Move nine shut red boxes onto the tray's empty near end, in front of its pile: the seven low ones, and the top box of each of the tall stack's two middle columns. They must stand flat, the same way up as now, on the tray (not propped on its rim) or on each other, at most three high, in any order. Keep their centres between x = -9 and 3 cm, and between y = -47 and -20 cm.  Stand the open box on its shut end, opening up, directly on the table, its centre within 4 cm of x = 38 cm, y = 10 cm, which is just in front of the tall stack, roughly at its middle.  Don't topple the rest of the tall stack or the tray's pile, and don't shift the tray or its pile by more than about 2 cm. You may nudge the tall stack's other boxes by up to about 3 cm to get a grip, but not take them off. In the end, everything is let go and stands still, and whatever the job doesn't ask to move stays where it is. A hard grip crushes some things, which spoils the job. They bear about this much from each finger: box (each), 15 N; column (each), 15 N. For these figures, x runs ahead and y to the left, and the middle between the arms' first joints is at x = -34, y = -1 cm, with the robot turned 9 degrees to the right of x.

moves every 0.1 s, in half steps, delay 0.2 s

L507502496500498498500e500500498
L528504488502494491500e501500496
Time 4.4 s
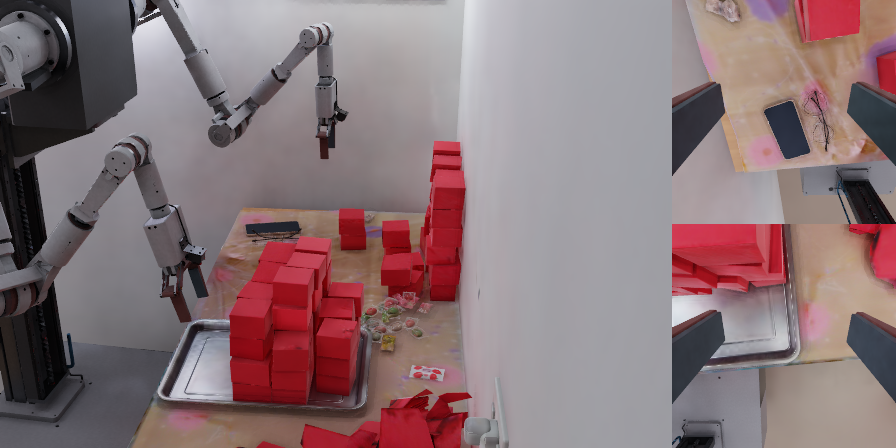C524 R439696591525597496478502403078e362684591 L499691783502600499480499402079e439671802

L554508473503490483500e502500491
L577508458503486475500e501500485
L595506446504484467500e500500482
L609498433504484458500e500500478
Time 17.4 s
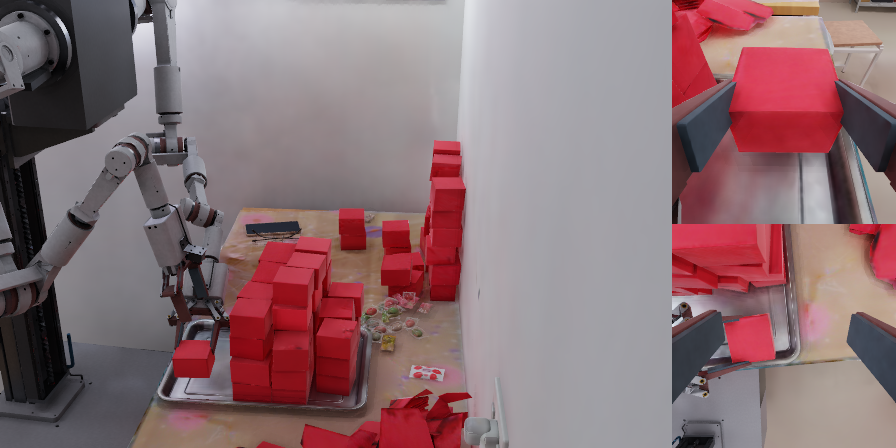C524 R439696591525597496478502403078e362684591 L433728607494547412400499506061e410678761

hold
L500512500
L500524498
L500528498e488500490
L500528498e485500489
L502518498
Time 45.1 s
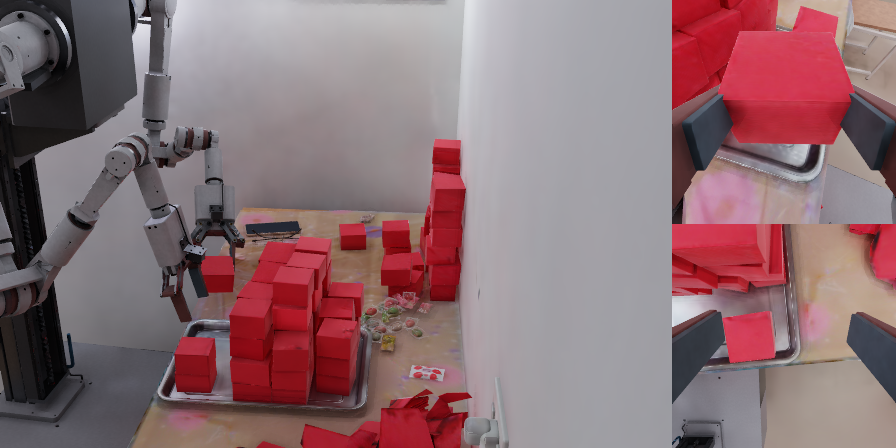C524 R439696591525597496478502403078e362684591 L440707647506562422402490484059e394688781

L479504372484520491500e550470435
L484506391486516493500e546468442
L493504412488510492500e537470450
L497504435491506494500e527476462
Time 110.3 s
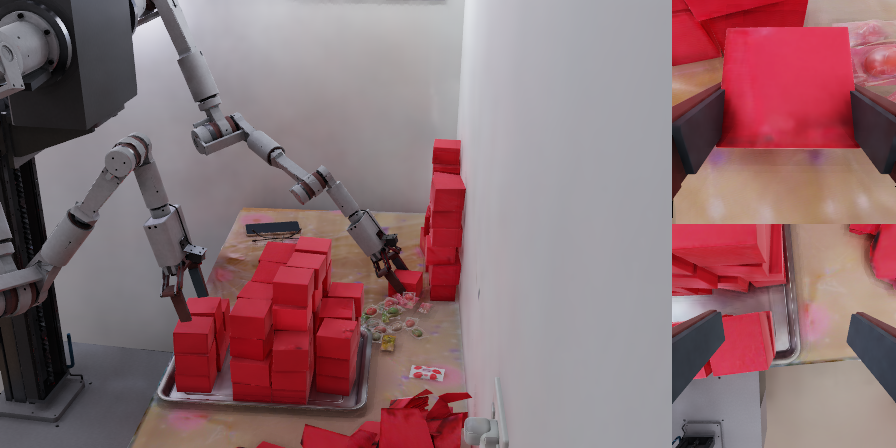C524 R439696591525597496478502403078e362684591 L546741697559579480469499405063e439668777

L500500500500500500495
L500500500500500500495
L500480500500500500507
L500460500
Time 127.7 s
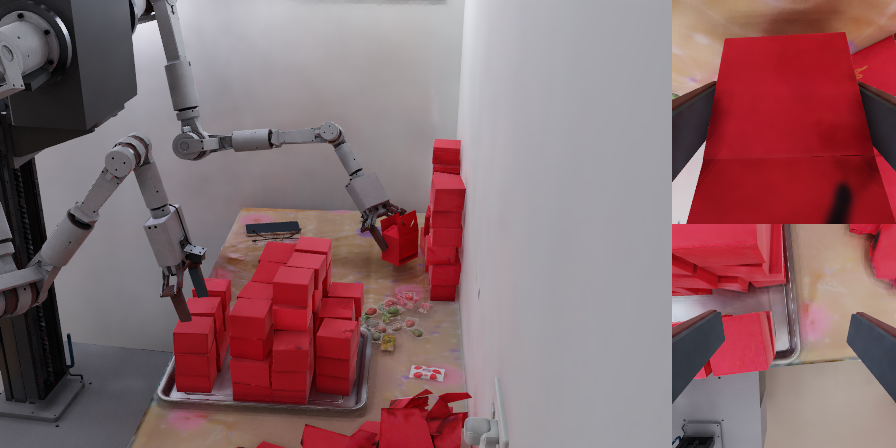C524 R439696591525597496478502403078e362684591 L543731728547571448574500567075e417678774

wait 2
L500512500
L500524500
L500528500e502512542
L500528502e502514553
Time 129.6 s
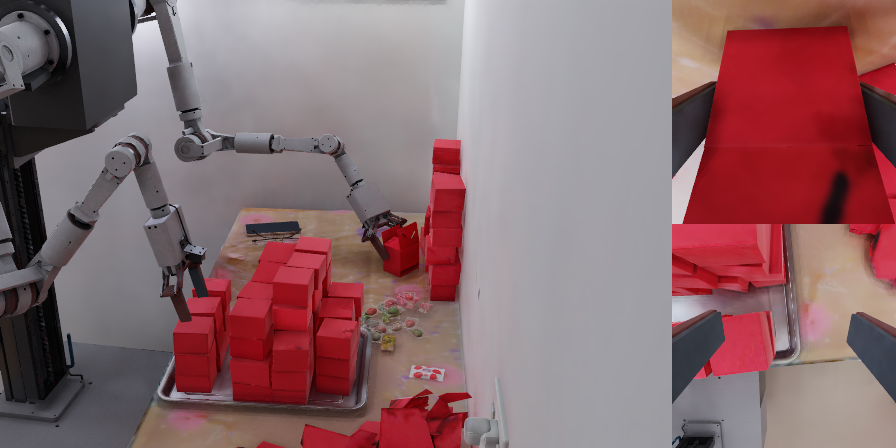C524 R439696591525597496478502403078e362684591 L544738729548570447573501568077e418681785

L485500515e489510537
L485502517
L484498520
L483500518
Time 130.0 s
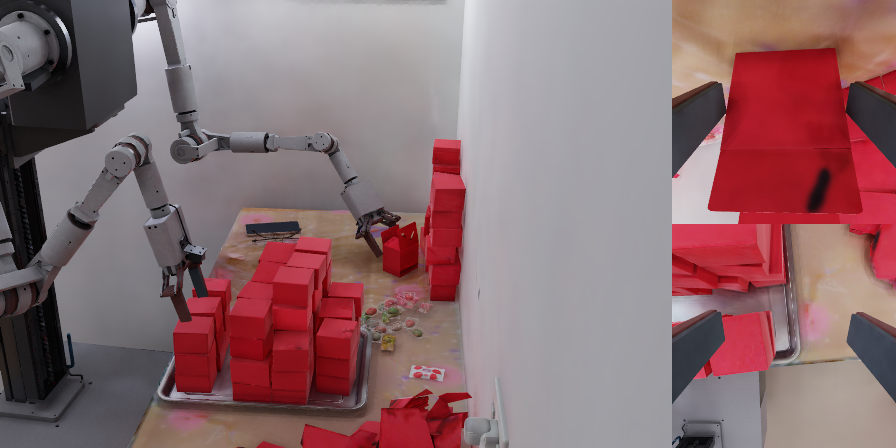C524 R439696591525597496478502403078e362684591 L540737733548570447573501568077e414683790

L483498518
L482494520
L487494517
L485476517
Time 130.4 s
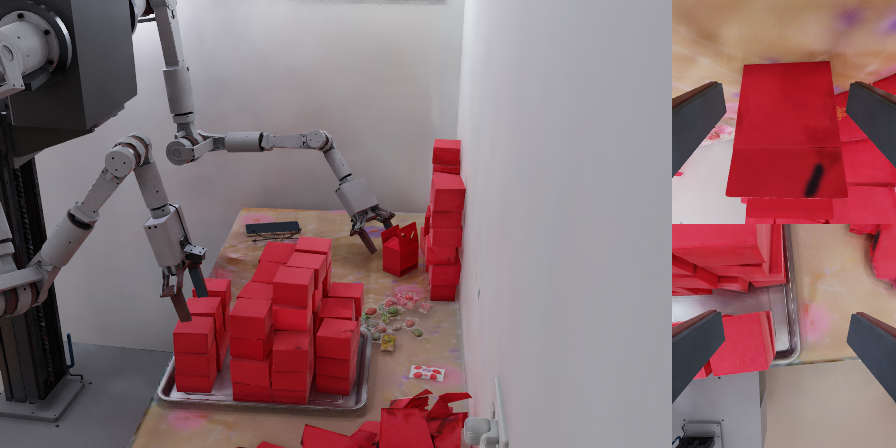C524 R439696591525597496478502403078e362684591 L537737736548570447573501568077e411684792

L482456520
L485436517
L490422512
L497452505
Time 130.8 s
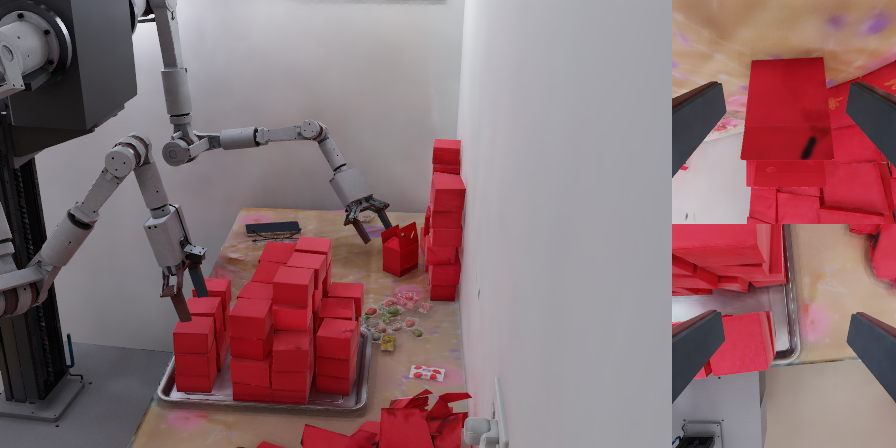C524 R439696591525597496478502403078e362684591 L533730740548570447574501568077e408685794

L502486502
hold
hold
hold
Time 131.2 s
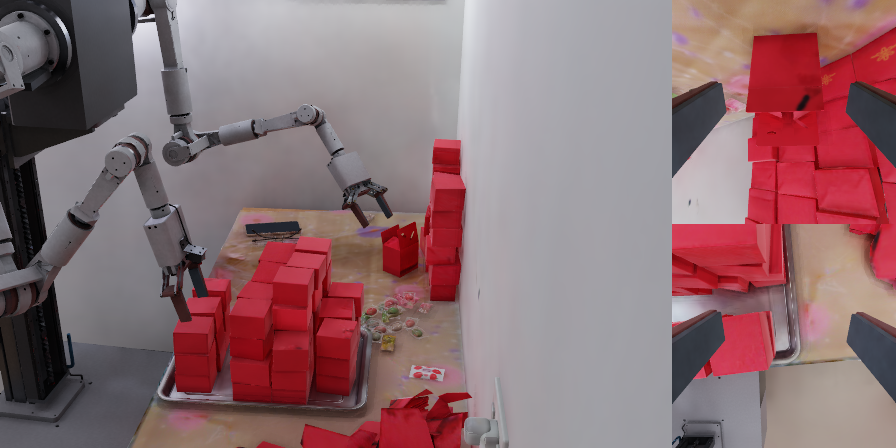C524 R439696591525597496478502403078e362684591 L532721741548570447573500568077e408685794

hold
hold
hold
hold
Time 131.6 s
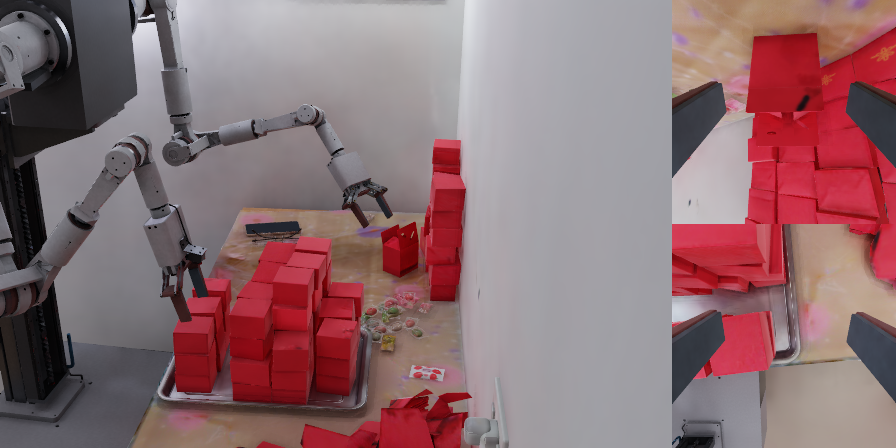C524 R439696591525597496478502403078e362684591 L532721741548570447573501568077e408685794

hold
hold
hold
hold
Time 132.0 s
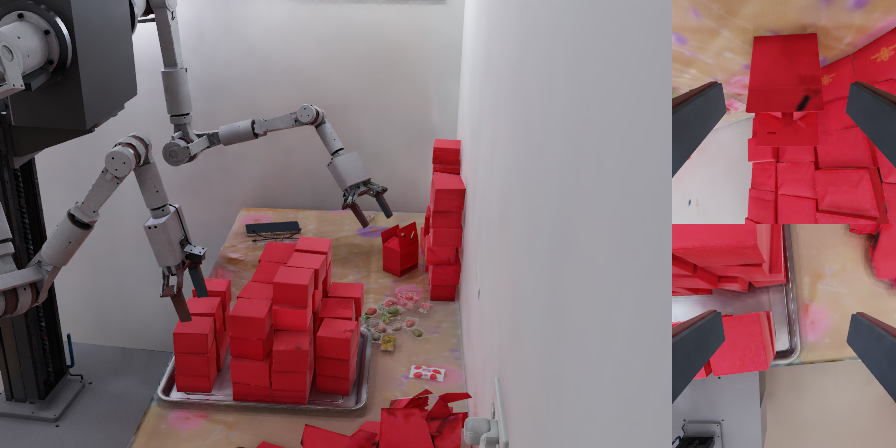C524 R439696591525597496478502403078e362684591 L532721741548570447573501568077e408685794

hold
hold
hold
hold
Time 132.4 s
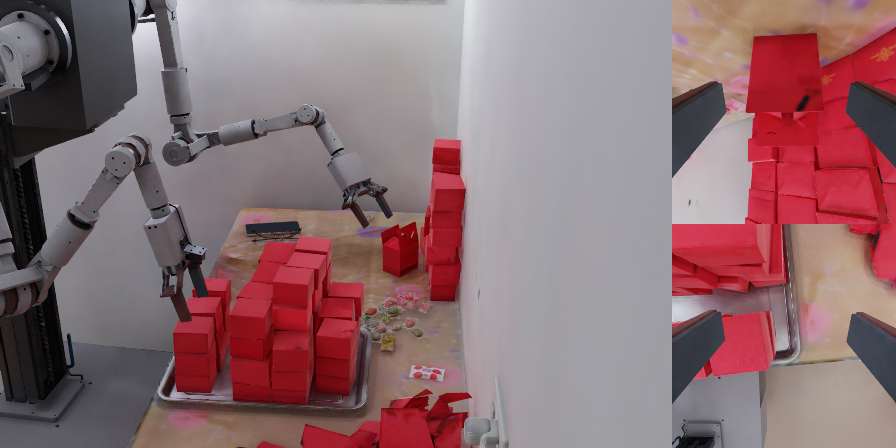C524 R439696591525597496478502403078e362684591 L532721741548570447573501568077e408685794

done
